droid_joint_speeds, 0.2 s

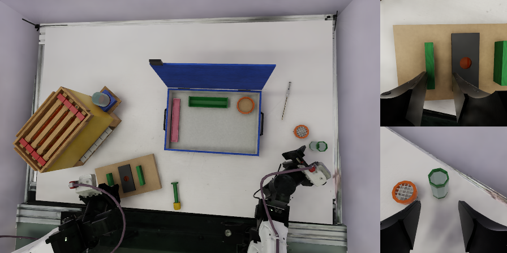R joints -11 72 14 37 37 13, 283 -464 75, 60 -75 -28, -78 -63 -1, 57. L joints -66 57 31 -52 -41 -78, 147 194 70, 66 14 -73, 27 -96 6, 36. Camera 327 -194 896, 5 13 -99, 4 -99 -13

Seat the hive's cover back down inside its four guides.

[-0.08, 0.24, 0.02, 0.23, -0.08, -0.03, 0.45, 0.00, 0.02, 0.01, -0.01, 0.02, 0.00, 0.64]
